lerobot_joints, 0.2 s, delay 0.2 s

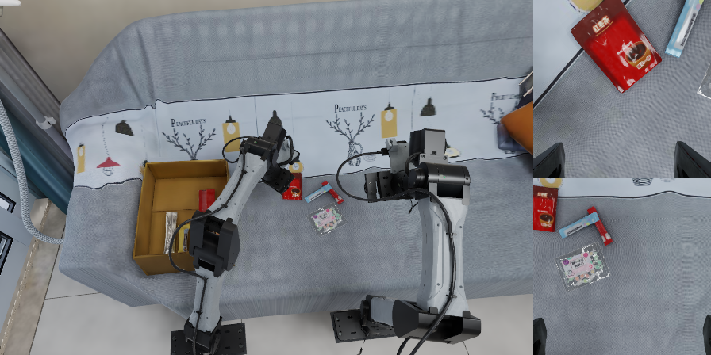R joints -13 77 98 -84 -7 -12, 273 -271 303, 48 1 -88, 2 -100 -1, 98. L joints -28 123 119 -69 6 16, 415 -15 142, 19 -23 -95, -72 -69 3, 69. Camera -89 48 985, 53 -3 -85, -10 -99 -3
{"right_j1.pos": -12.6, "right_j2.pos": 76.6, "right_j3.pos": 98.2, "right_j4.pos": -84.1, "right_j5.pos": -6.9, "right_j6.pos": -11.9, "right_grip.pos": 100, "left_j1.pos": -28.4, "left_j2.pos": 123.4, "left_j3.pos": 118.8, "left_j4.pos": -69.3, "left_j5.pos": 6.4, "left_j6.pos": 16.5, "left_grip.pos": 70}

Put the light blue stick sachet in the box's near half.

{"right_j1.pos": -12.6, "right_j2.pos": 76.6, "right_j3.pos": 98.2, "right_j4.pos": -84.1, "right_j5.pos": -6.9, "right_j6.pos": -11.9, "right_grip.pos": 100, "left_j1.pos": -34.2, "left_j2.pos": 132.2, "left_j3.pos": 125.9, "left_j4.pos": -63.5, "left_j5.pos": 9.3, "left_j6.pos": 21.5, "left_grip.pos": 70}
